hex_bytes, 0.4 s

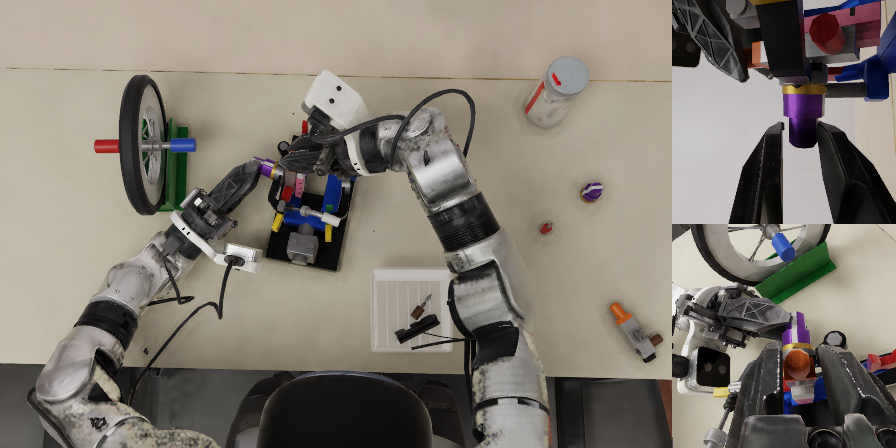R -50 811 285, -82 56 9, 35 37 86, 20. L -97 846 283, 68 -23 70, 7 97 25, 15. Camera 938, 0 97 25, 100 0 0

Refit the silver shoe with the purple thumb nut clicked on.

8017FF7F980980F804FFF8017FE805800800800FFF
